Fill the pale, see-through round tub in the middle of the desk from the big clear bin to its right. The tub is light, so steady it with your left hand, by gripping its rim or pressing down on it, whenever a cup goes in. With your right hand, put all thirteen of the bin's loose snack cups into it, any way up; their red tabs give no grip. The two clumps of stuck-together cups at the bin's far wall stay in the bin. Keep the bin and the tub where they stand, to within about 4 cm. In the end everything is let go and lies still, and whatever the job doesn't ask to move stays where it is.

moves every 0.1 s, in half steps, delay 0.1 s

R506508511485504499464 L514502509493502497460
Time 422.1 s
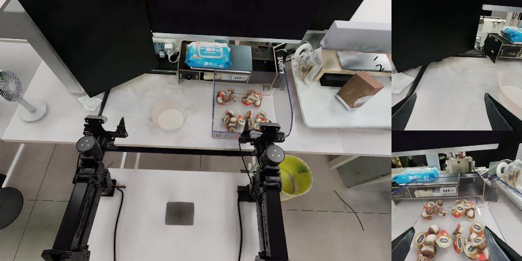C563 R568684356502509600600506498088 L419690363511516598599500489088

R511518522473508497464 L530502519487506496460
R517516535462514495478 L544494528484508493468
R523512544456516494500 L550488535484508491488
R526516550450518494500 L557492544480508490500
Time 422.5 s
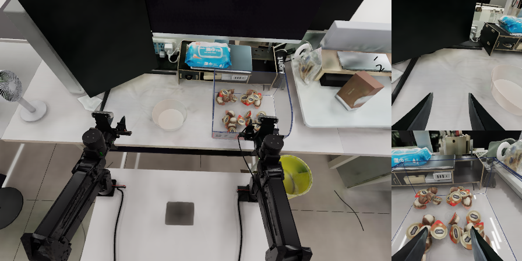C563 R570690361509536593599502490053 L427693367517531594598495483043

R526522550446518492500 L565496548477510488500
R525532546444520493500 L569500550475510487500
R527534542442520493500 L570506547473510485500
R527540535440520495500 L567510542475512487500
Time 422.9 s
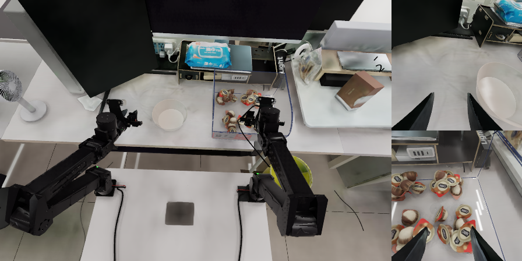C563 R575695371521567571598491480053 L440695376526547584597485479043

R526546530440520495500 L564514536475512487500
R524548520444520495500 L554518528478510490500
R525546511448518496500 L547520521480510492500
R519536502458514496500 L535520513484508493500
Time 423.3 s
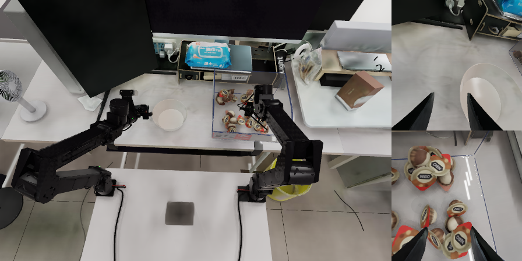C563 R579704378529587540595480475053 L450699382534558574594476476043

R516528497469512496500 L528518507486506492500
R509512494483508497500 L515510503493504495500
R505502493494504499500 L508500500
R503498495 L504494499
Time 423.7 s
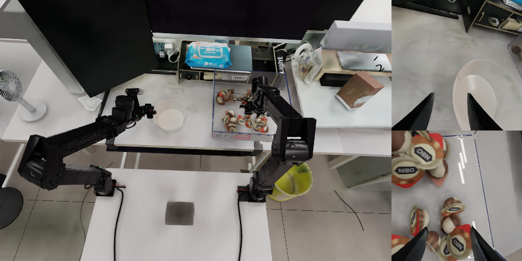C563 R581708377532591527593475474053 L453702383537562570593472475043

R504498497 L504494501
R504496497 L502496502
R502496498 L502496500
L502496500
hold
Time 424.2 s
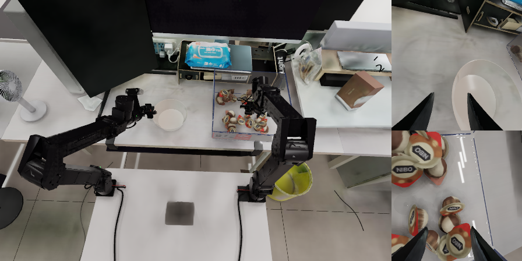C563 R581707377532591526593475474053 L453702383537561570593472475043

hold
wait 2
R510520510 L508514509500500500495
R519542523 L517530515500500500495
R521556524 L517536513
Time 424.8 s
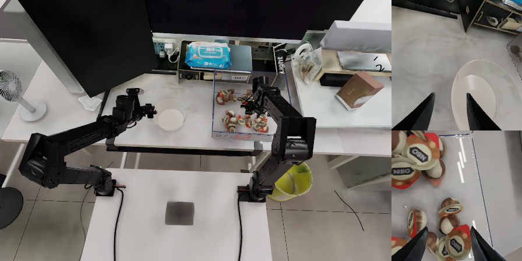C563 R583710379533591526593475472053 L455705384538562569593472474039

R516556519 L512534508
R511542516 L507530503
R507532513 L506524501
R504518507500498500494 L502512502502498500494
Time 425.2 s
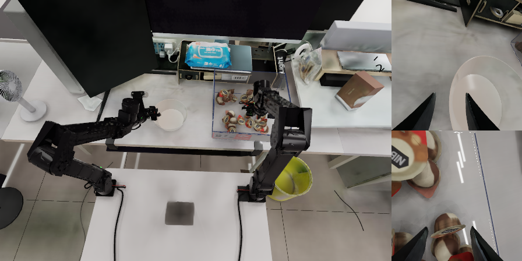C563 R586718382533591526592475472053 L457710385538561569592472474038

R500510502498498500494 L500506502500498500494
R498506500498498500487 L498502500500498502487
R498506500498498500487 L498504500500498502487
R498506500498498500487 L498504500500498502487
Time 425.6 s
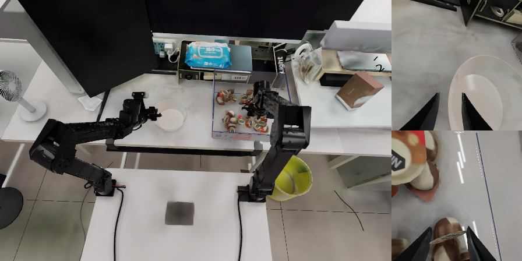C563 R586719382533591526592474472038 L457711385538561570592472475023

R500504500498498500487 L498502500500500500487
R500504498500498500487 L498502500500500500489
R498504498500498502487 L500502500500500500492
R498504500500500502494 L500502500500500500495
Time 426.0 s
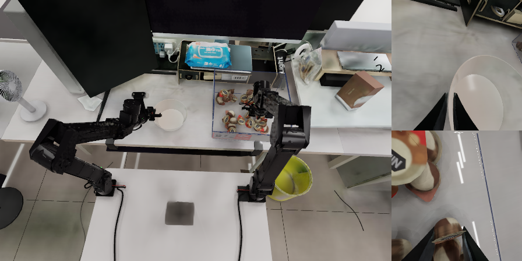C563 R586719382533591526593474473031 L457711385538561570593472475005

R498504498500500502494
R498502498500500502494
R498502500500500502504
L500502498500500500504
hold
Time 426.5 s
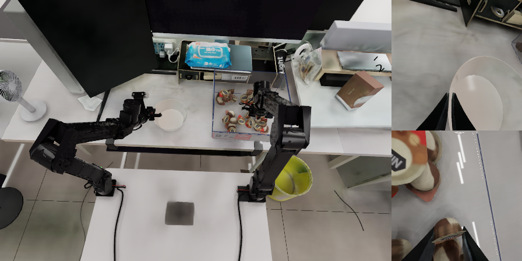C563 R586719382533591526593474473032 L457711385538561570592471475005

hold
hold
R488474490
R474448483
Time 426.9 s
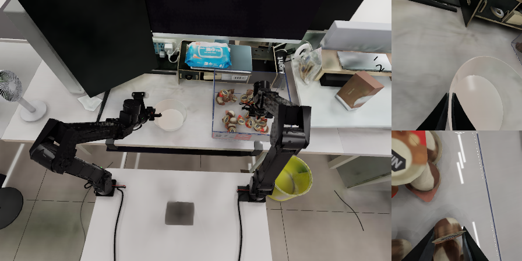C563 R584717381531591526593475474032 L457711385538561570592471475005

R452416475497500505500
R440396475496502509500
R423394472494504511500
R415398470492504512500
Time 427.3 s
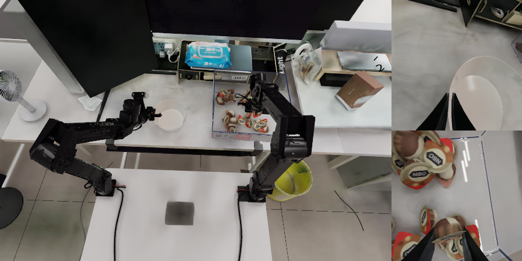C563 R573701379526593525595480475032 L457711385538561570592471475005

R405406472492506512500
R401408475492506514500
R394420480492506514500
R391430483492506512500
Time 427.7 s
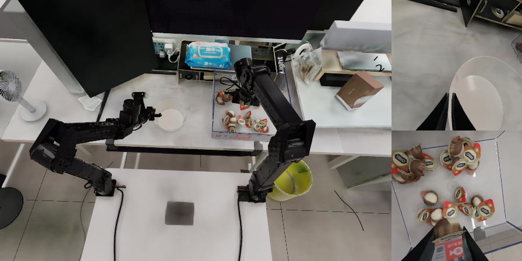C563 R553684376517596522596488475032 L457711385538561570592471475005

R384444490492506512500
R379452495492508512500
R376472504492508512500
R375486508492506510500
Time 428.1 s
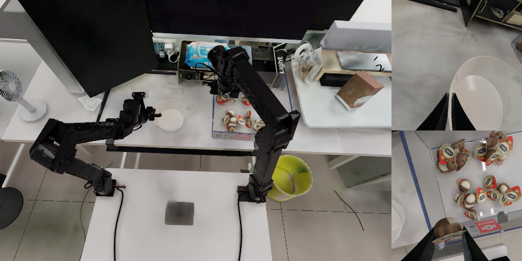C563 R528675378509598518596496474032 L457711385538561570592471475005

R380516513494506509500
R385538514494506511500
R392558519494506513500
R398568522496506513500
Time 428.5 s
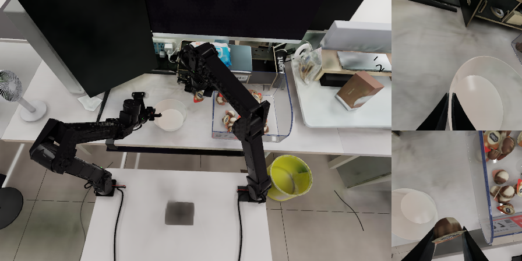C563 R504684381502599513596502472031 L457711385538561570592471475005

R407580524498504513500
R413588525499504515500
R425588525499504515500
R437588523498504513500
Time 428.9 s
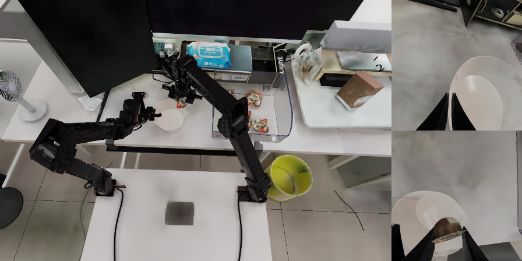C563 R487703385494599509595509470031 L457711385538561570592471475005

R454574517500502510500
R466562513502502508500
R476542511
R483530509
